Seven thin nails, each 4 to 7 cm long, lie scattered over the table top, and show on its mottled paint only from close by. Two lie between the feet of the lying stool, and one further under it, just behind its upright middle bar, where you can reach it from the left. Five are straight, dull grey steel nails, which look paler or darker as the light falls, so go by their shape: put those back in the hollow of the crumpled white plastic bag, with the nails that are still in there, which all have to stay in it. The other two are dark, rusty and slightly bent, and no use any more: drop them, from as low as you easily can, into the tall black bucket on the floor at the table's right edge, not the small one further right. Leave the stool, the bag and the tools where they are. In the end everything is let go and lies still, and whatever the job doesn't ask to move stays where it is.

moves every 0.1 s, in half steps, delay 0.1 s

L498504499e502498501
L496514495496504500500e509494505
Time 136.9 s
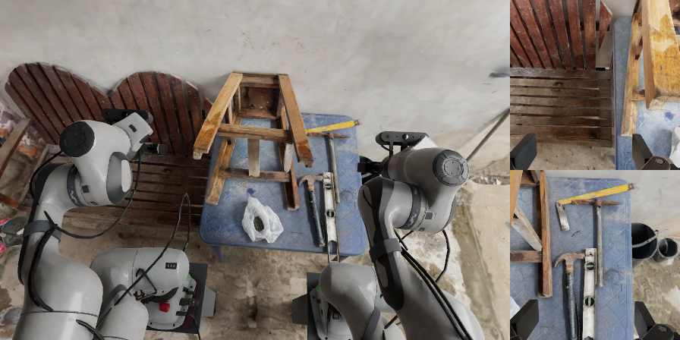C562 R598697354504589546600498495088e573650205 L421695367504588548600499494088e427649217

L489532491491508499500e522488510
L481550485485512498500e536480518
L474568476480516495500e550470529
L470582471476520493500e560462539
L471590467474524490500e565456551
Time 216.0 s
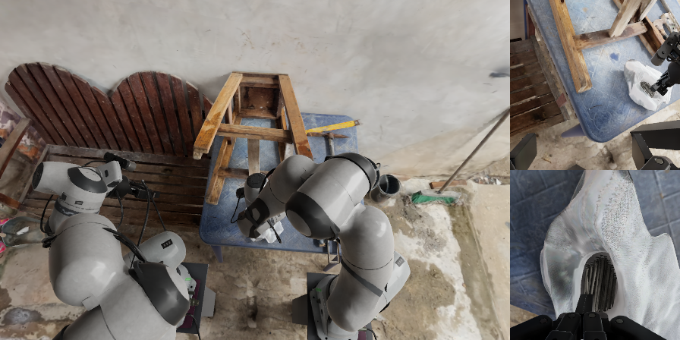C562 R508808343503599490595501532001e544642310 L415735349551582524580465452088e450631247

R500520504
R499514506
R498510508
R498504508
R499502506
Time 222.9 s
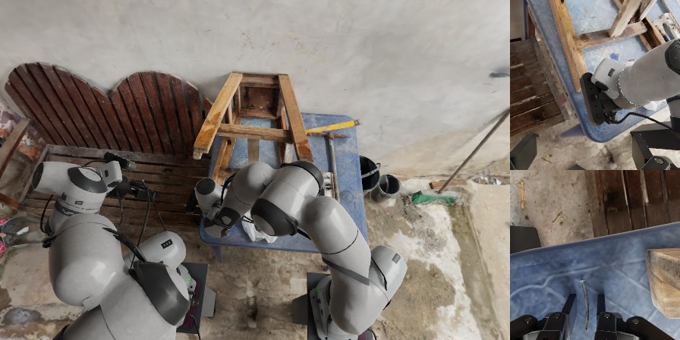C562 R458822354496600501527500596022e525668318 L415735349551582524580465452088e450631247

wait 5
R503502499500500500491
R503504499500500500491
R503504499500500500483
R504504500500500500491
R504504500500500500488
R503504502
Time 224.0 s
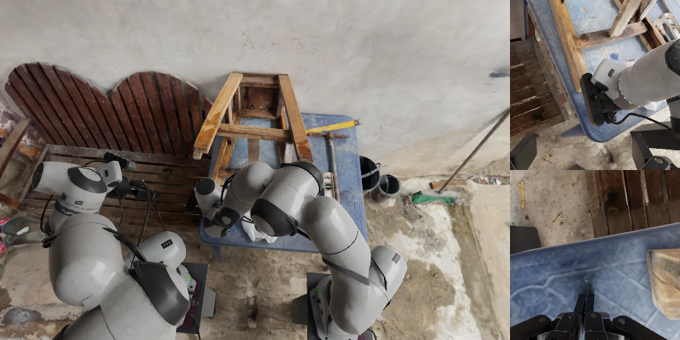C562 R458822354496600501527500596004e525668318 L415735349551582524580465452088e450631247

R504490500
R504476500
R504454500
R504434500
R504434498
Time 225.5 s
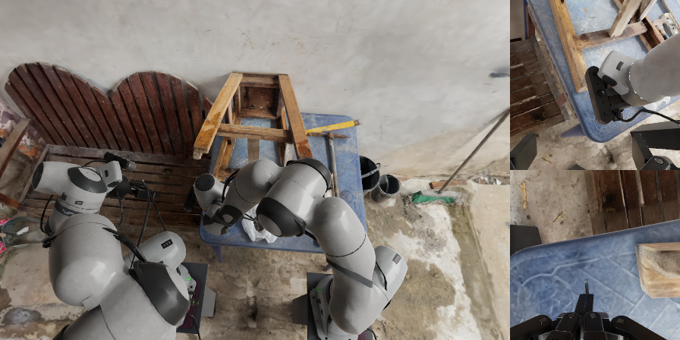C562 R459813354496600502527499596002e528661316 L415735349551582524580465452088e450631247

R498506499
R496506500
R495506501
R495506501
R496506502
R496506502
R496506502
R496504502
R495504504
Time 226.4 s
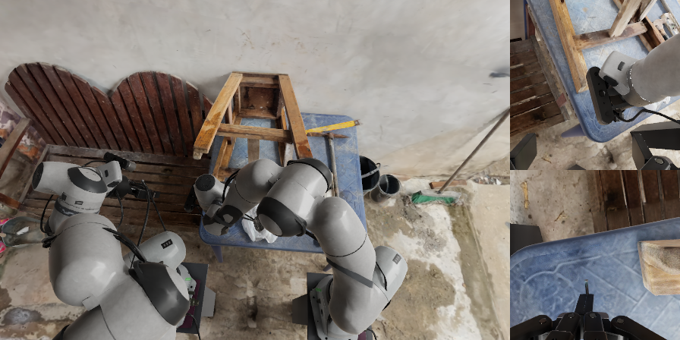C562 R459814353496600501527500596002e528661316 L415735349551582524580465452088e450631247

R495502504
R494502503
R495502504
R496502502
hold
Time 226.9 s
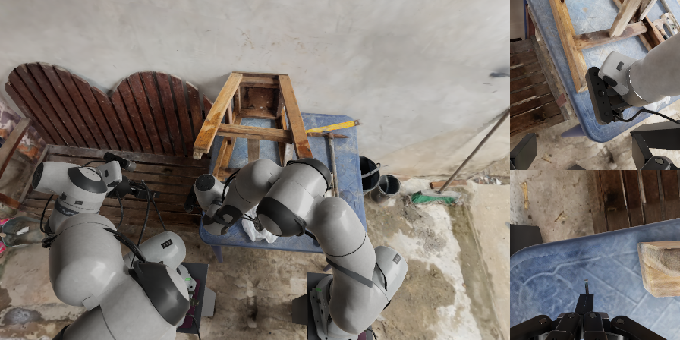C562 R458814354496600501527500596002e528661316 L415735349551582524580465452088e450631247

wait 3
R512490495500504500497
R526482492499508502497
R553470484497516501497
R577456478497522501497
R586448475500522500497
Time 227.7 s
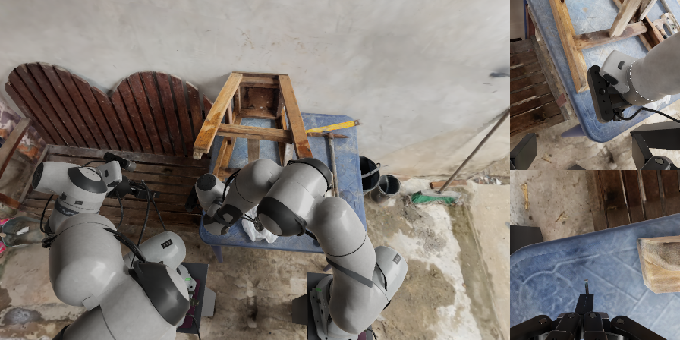C562 R462814353496600500531502595002e530659316 L415735349551582524580465452088e450631247

R596440474500526500497
R602438471500528500497
R609438470500530500497
R596448474500524500497
R597450475501526498497
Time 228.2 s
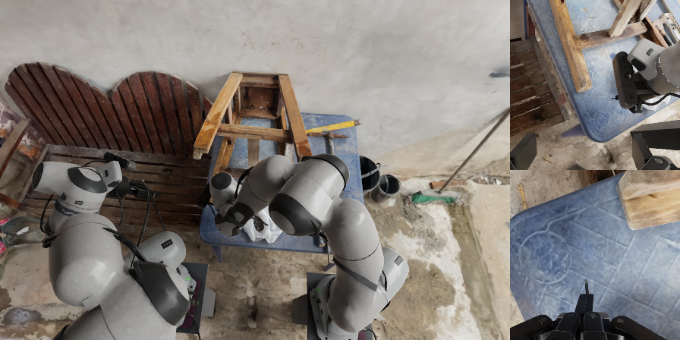C562 R476807350496600499544503590002e537650313 L415735349551582524580465452088e450631247

R601452477501528498497
R607452478503530499497
R612452481502530501497
R616454483502532501497
R613456484503530499497
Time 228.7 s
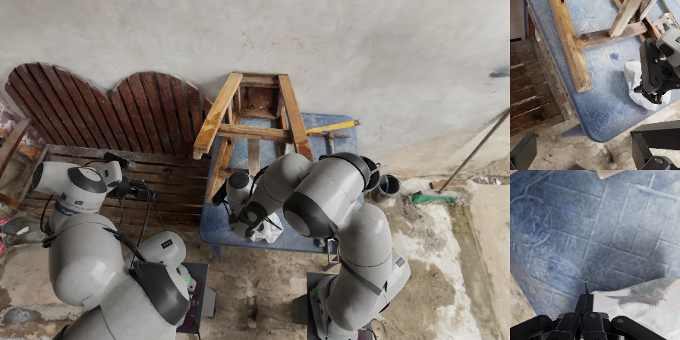C562 R492802349497600499556503583002e544642310 L415735349551582524580465452088e450631247

R612458486503530499497
R612460486503530499497
R614462487503532499497
R588468488503524499497
R587470490504524500497
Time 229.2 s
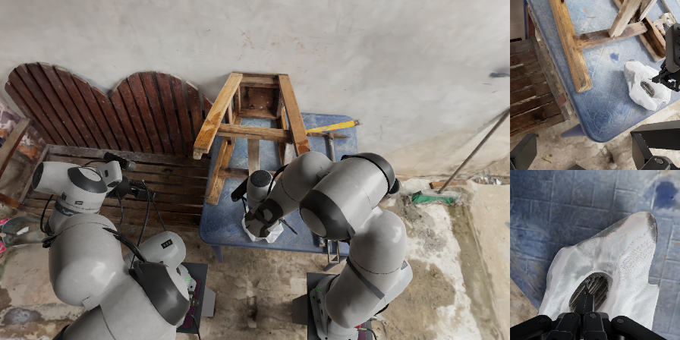C562 R510798349498600499568502573002e552636307 L415735349551582524580465452088e450631247

R590472492504526500497
R601474493504528500497
R589474493503524499497
R591476494503526499497
R593476498503526499497
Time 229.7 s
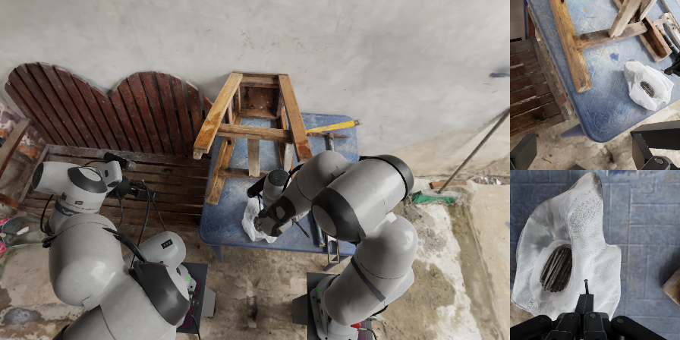C562 R524797350498600500577501563002e558633305 L415735349551582524580465452088e450631247

R602478499504528500497
R587480497504522500497
R589482498504522500497
R592484500504522500497
R600484502503524499497
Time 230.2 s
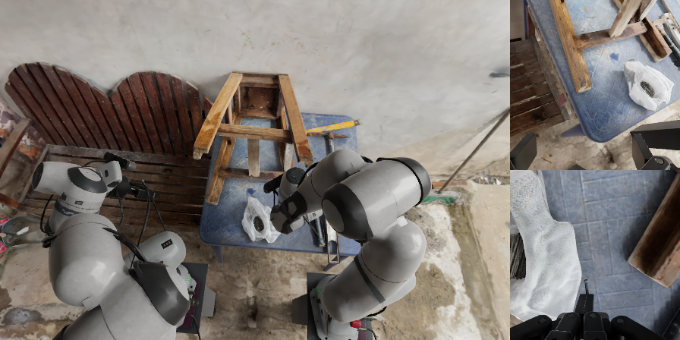C562 R539796352499600501586501551002e564631304 L415735349551582524580465452088e450631247

R579486499503518499497
R580486502503518499497
R583488504504520500497
R594490505505522499497
R603492509505524499497
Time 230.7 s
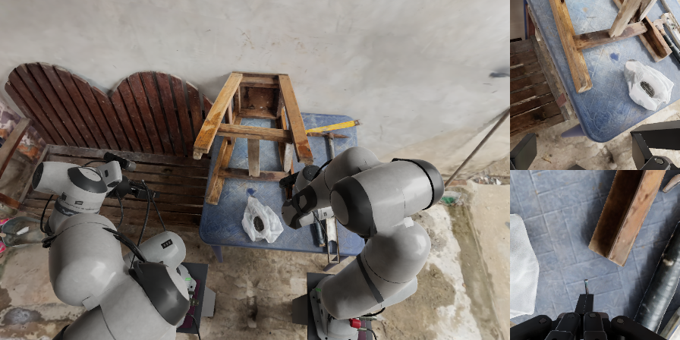C562 R554796355500600502592499540002e569631305 L415735349551582524580465452088e450631247

R603494509505526499497
R602496510505526499497
R579496504503520499497
R578500505503518499497
R578504508503520499497
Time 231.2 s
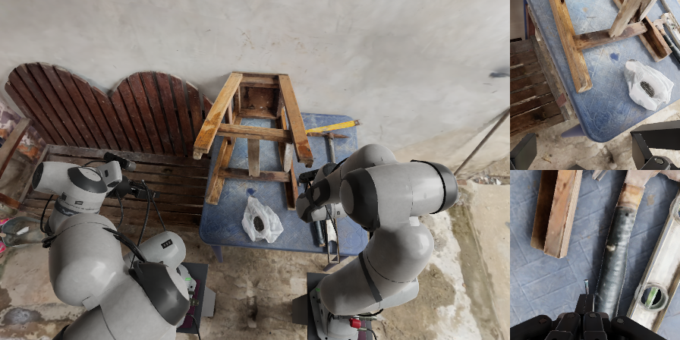C562 R571796359502600503597498526002e574631307 L415735349551582524580465452088e450631247

R589508514504522498497
R577508514503520499497
R579512520503520499497
R581514523504522498497
R588516527504524498497
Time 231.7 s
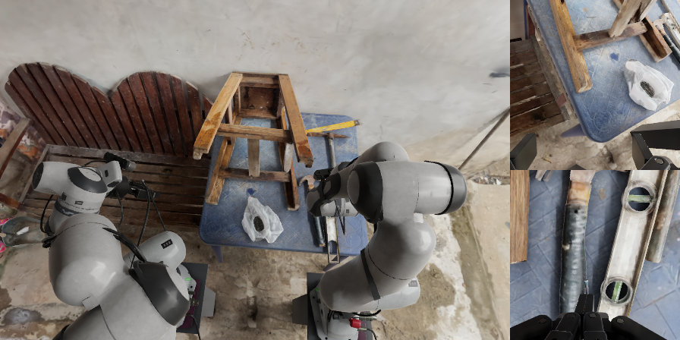C562 R586797362503600504599497513002e579632309 L415735349551582524580465452088e450631247

R573514521504520498497
R577516523503520499497
R580518525505520499497
R589518530505522499497
R571516525504520500497
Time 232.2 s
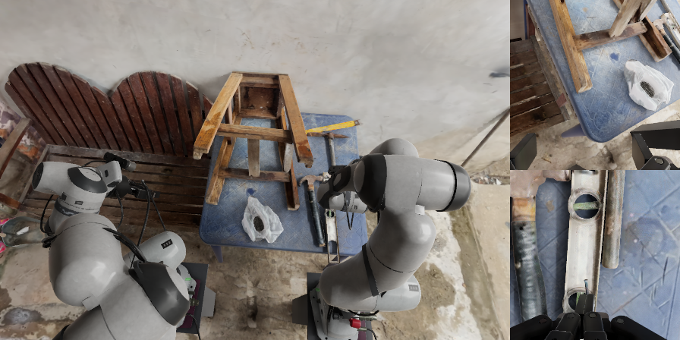C562 R601800367505600506600495499002e584635314 L415735349551582524580465452088e450631247

R572520527503520499497
R573522530504522500497
R579524536505524499497
R565520528504520500497
R565524531504520500497
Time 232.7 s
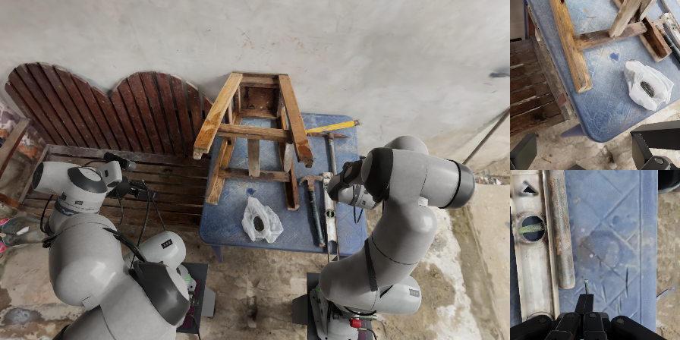C562 R615803373507600507599494486002e591640319 L415735349551582524580465452088e450631247

R568526534504522500497
R573528537504524500497
R577534542506526501497
R578538545506528501497
R577542547506528501497
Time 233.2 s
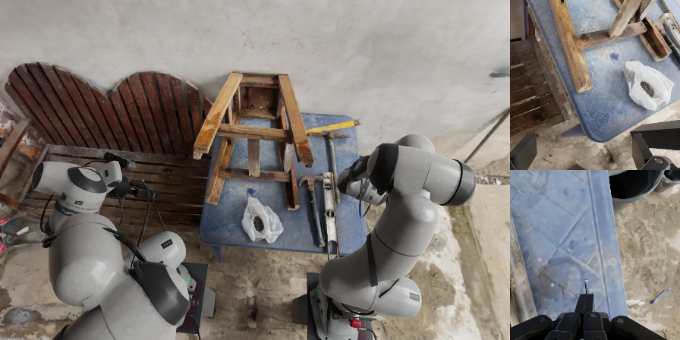C562 R629807379509599509596494474002e597646324 L415735349551582524580465452088e450631247

R559536538506524501497
R554540543506524501497
R555542545507526504497
R562546552508530502497
R566554554510530503497
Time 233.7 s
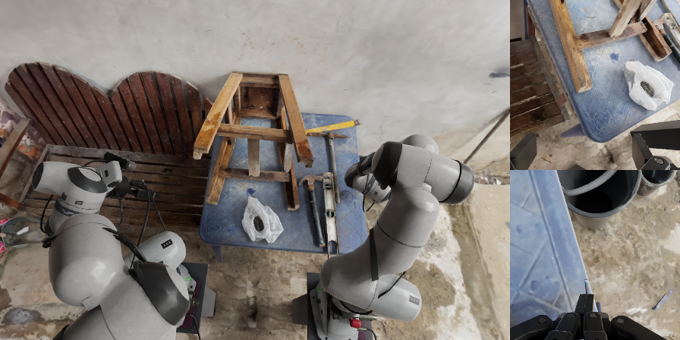C562 R641813387510599511592495461002e604654329 L415735349551582524580465452088e450631247

R567560557510530503497
R559562557509528505497
R556566560510528506497
R553570560510528506497
R552572562510528506497
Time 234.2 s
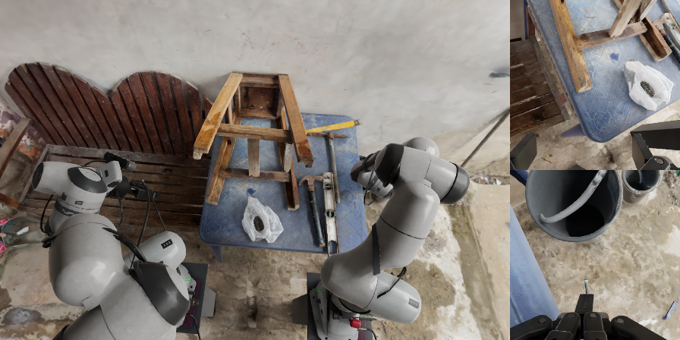C562 R652823396511598515585498448002e611666334 L415735349551582524580465452088e450631247

R538554547509522505497
R535558548509522505497
R535562552510522506497
R539566557512524507497
R541576561512526507497
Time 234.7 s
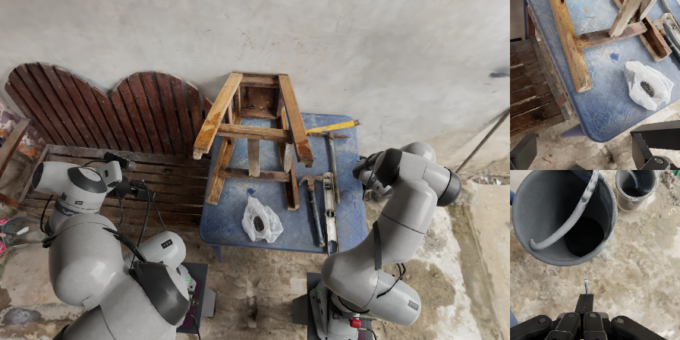C562 R659834404511598519579503439002e616680337 L415735349551582524580465452088e450631247

R541582561512526507497
R540584562514524508497
R537586565514524508497
R536586567514524508497
R535582564514522508497
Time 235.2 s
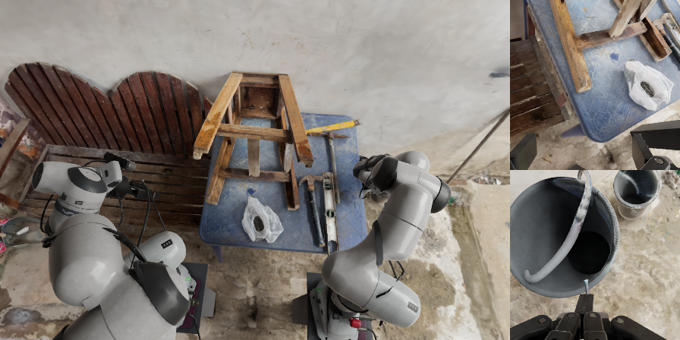C562 R665847413511596524571510430002e620697338 L415735349551582524580465452088e450631247

R531578562514520508497
R527570557514518508497
R527560550512518507497
R523548543510516506497
R520540537509512505497
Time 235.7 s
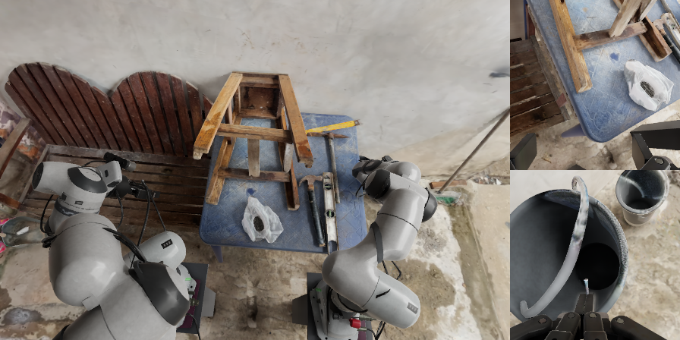C562 R669859421511595530564516425002e620714337 L415735349551582524580465452088e450631247

R516532532509510505497
R514526529506510506497
R512522523506510506497
R510520522504508505497
R510520519504508505497
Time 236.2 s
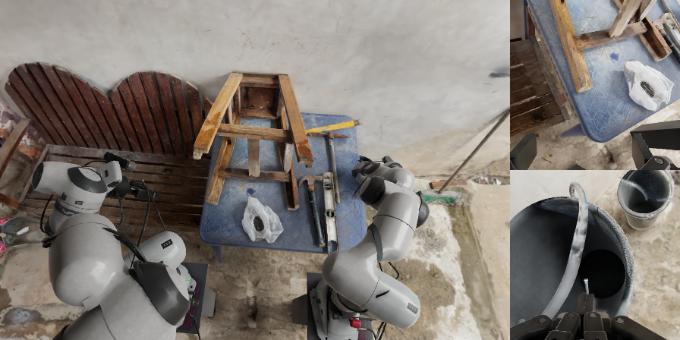C562 R671864425511594532561519423002e619724336 L415735349551582524580465452088e450631247

R510520519504508505497
R507514516504508505497
R505510512502506504497
R504506509502506504497
R502504508501504505497
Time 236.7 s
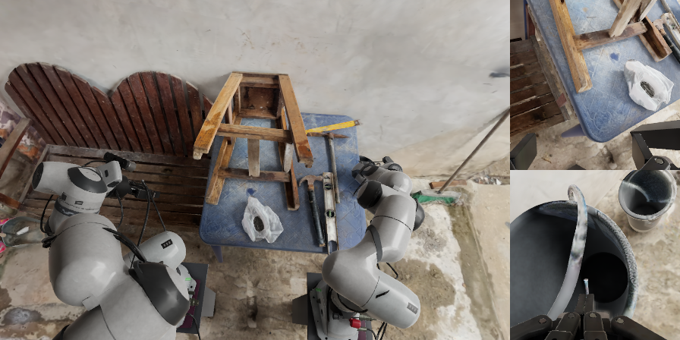C562 R672866426512593534560520423002e619728334 L415735349551582524580465452088e450631247

R500502507500504504497
R501502505500504504497
R502500504
hold
hold
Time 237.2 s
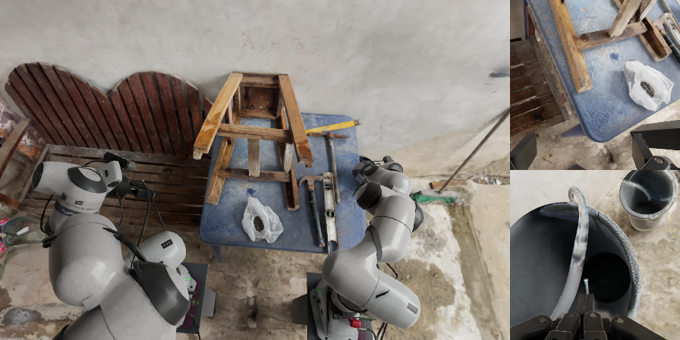C562 R672866427511594534558522422002e619730334 L415735349551582524580465452088e450631247

hold
hold
hold
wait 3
R498500499500500500514
R500500500500500500513
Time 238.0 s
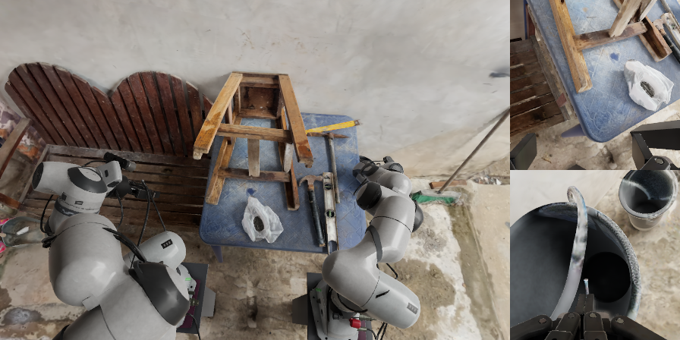C562 R672866427510594534558522422003e619730334 L415735349551582524580465452088e450631247

R500500500500500500512
hold
hold
hold
hold
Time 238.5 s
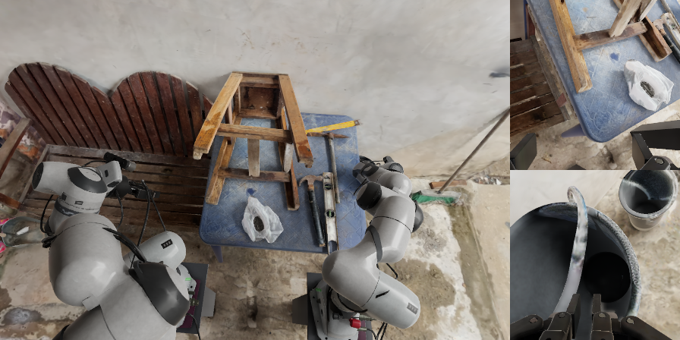C562 R672866427510594534558522422015e619730334 L415735349551582524580465452088e450631247

hold
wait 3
R495482501497500501500
R491464504495500504500
R481426510488500509500
R471392511482498515500
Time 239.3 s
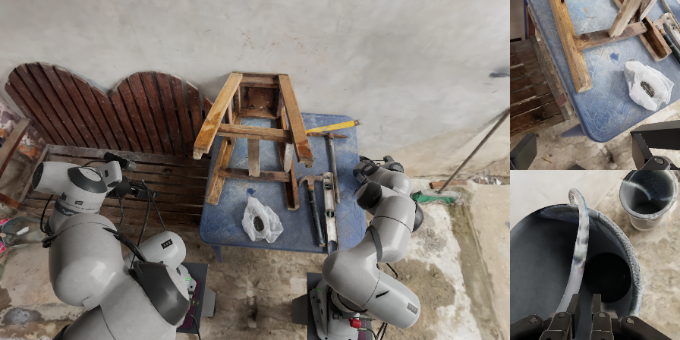C562 R672864428509594533558522421015e619726335 L415735349551582524580465452088e450631247

R458358508477498517500
R453338501472498516500
R441334489470498515500
R432336477469500514500
R418348469469500514500
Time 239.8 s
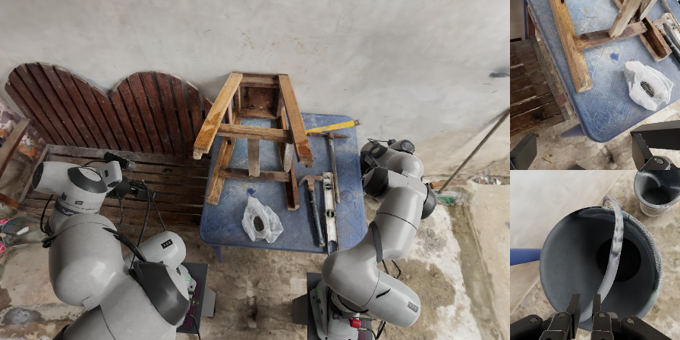C562 R664838436497597523557520420015e618706339 L415735349551582524580465452088e450631247

R410356464470500513500
R400372461472500512500
R395384463474500508500
R397408462477500508505
R402424462479502504505
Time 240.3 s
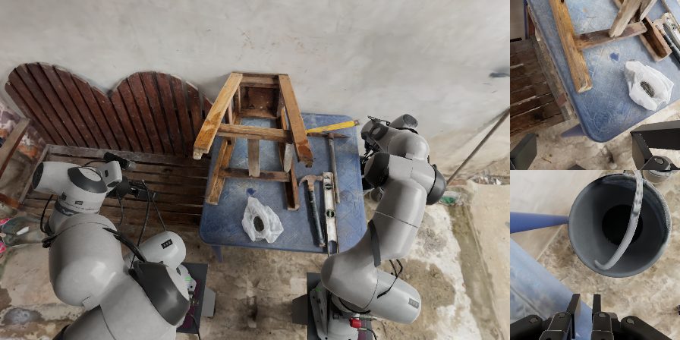C562 R646816436488599509557514419015e611686341 L415735349551582524580465452088e450631247

R408438463482502503505
R435454465486502501500
R434460467486500501500
R428462468485500503500
R420462470485500503500
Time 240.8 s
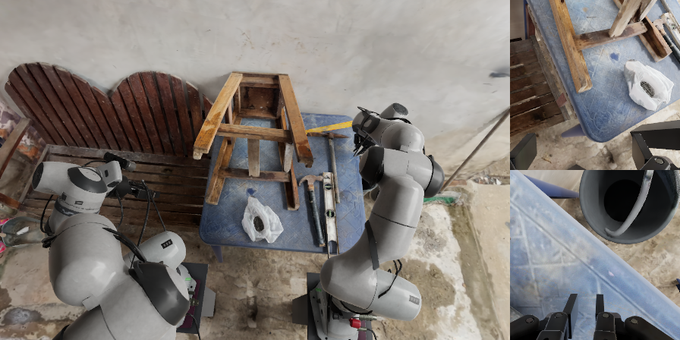C562 R631809435485599501557510419020e604677341 L415735349551582524580465452088e450631247

R409464473485500503500
R404468475487500502500
R404472475487500502500
R402478474487500502500
R402484474486500504500
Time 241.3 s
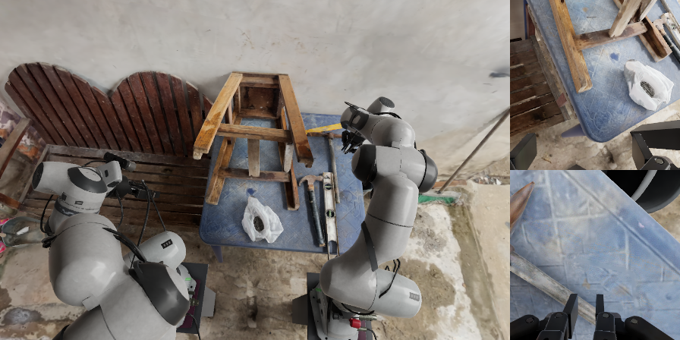C562 R614806435482598494558506419020e598674342 L415735349551582524580465452088e450631247

R402488474488500505500
R404496475488500505500
R404502475488500505500
R413506475489502503500
R413514478491502504500
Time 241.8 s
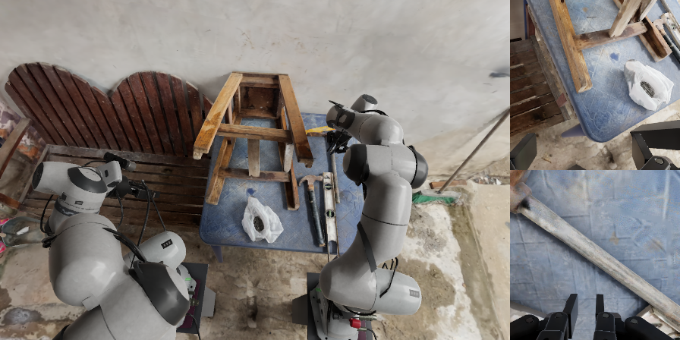C562 R596806433479597488559503419020e592674343 L415735349551582524580465452088e450631247

R412524480491502504500
R417528480491500504500
R420532482491500504500
R427532486493502505500
R445524491495502504500
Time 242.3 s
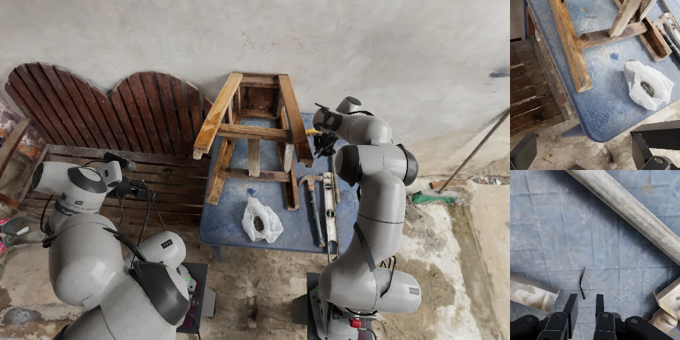C562 R581812430477596483560500420020e587676345 L415735349551582524580465452088e450631247

R468528500
R485530505
R495530509
R497530510
R497526510
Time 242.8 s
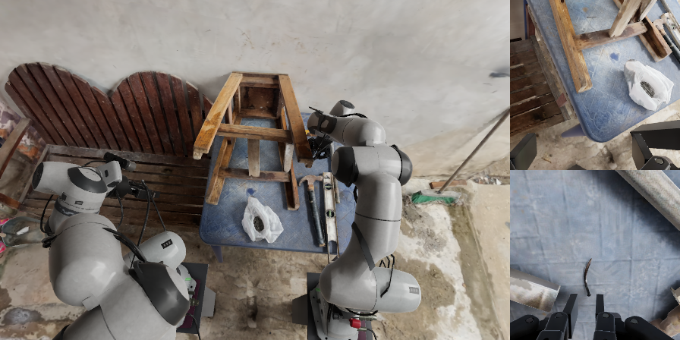C562 R578817429477595481561499420020e586680346 L415735349551582524580465452088e450631247

R497524510
R497518510
R497518510
R497516510
R498516508
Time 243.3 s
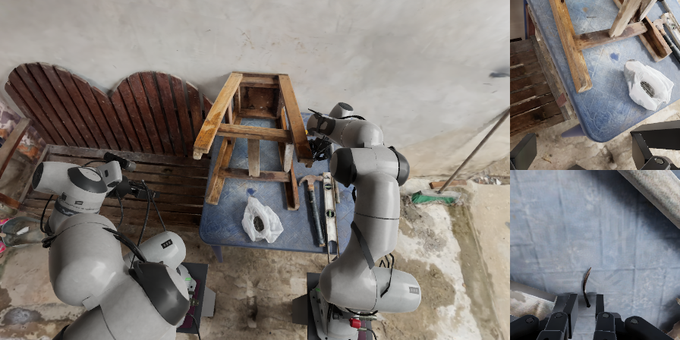C562 R578820429476595481560499420020e586683347 L415735349551582524580465452088e450631247

R498514508
R498510508
R497506510
R497504510
R497504510
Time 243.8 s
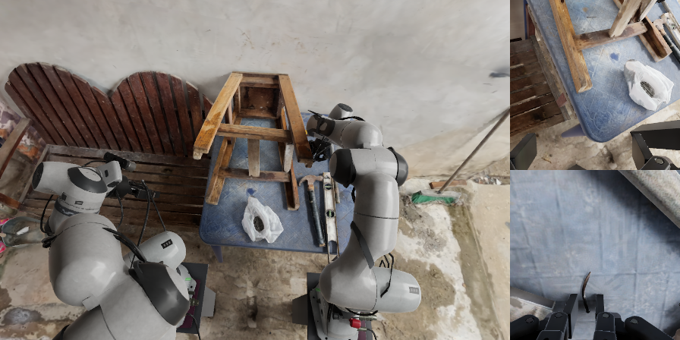C562 R578822429476595481560499420020e586685347 L415735349551582524580465452088e450631247

R498504508
R499504506
R501504503
hold
hold
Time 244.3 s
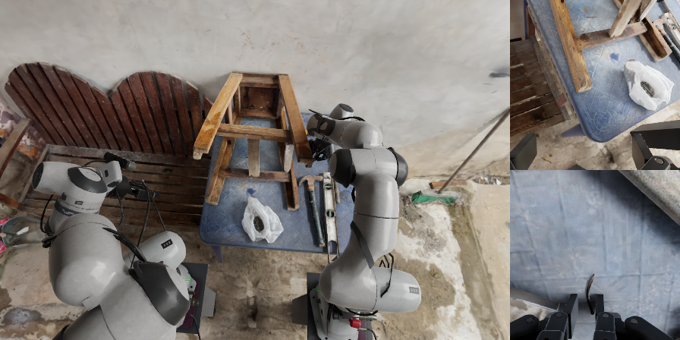C562 R578822430475595482558500419020e586685347 L415735349551582524580465452088e450631247

hold
hold
hold
hold
hold
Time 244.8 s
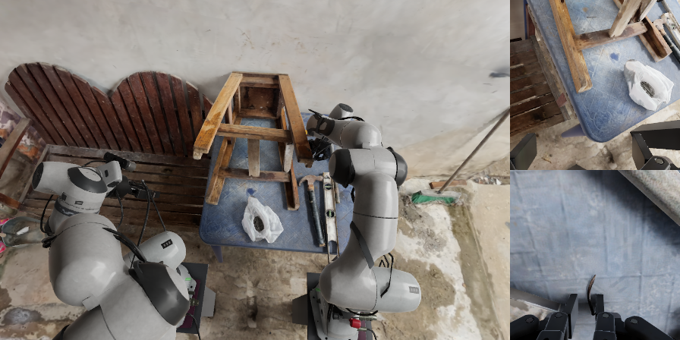C562 R578822430476595482559500419020e586685347 L415735349551582524580465452088e450631247

hold
R499504497498500499494
R499504497498500499494
R500504496498500499485
R503506495498500499490
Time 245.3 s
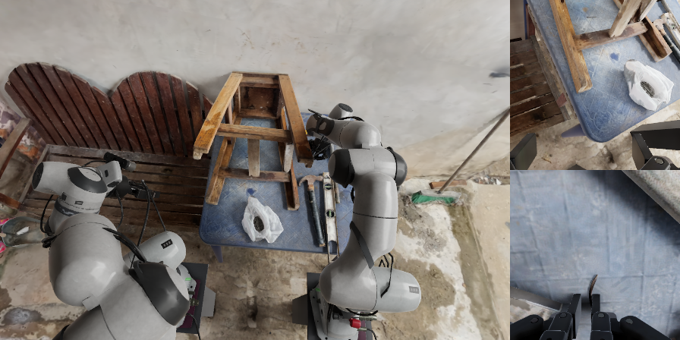C562 R577822431476595483559500419012e585685347 L415735349551582524580465452088e450631247

R503506495498500499487
R503506495
R503490495
R505476496
R510456499
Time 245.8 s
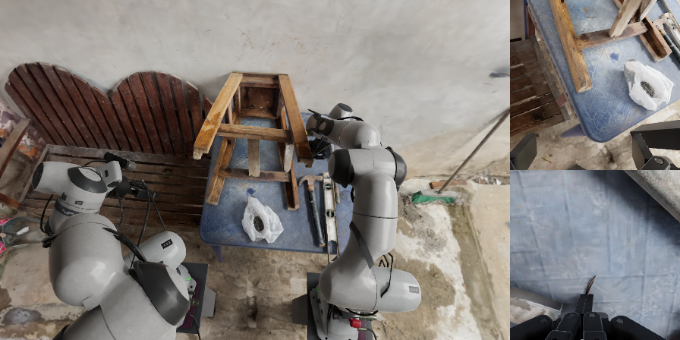C562 R577822431476595483559500419001e585685347 L415735349551582524580465452088e450631247

R515434502
R511436502
R505440499
R499452490
R496462486
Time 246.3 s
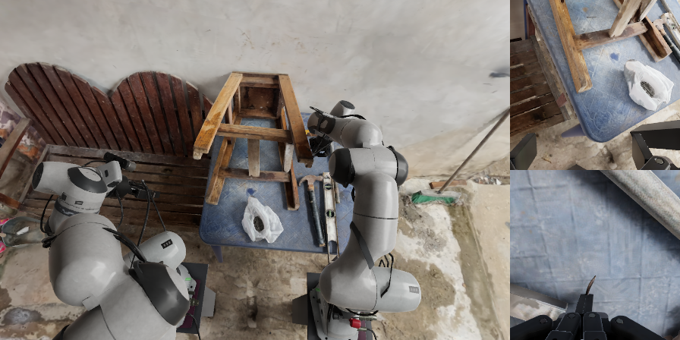C562 R579818433477596484559501419001e585683347 L415735349551582524580465452088e450631247

R497466485
R497466485
R498468487
R500476488
R503486490
